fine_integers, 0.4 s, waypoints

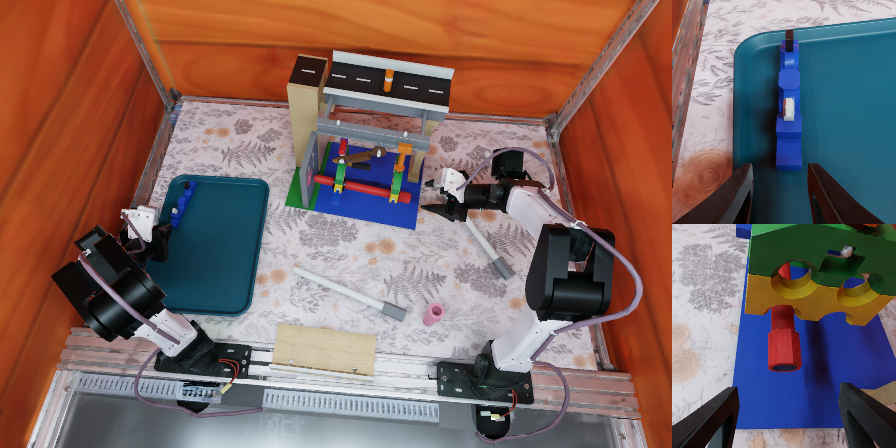R 393 -171 122, 26 82 -51, 96 -15 25, 56. L 291 464 49, 86 -10 -50, -13 -99 -2, 32. Camera -135 19 940, 47 2 -88, 8 -100 2
39305,-17053,12153,-16958,-16830,-12098,5558,29118,46429,4936,26789,-1906,15409,3164

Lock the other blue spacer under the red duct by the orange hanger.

39305,-17053,12152,-17049,-16844,-11969,5682,28772,45970,4166,26542,-2080,15234,3162
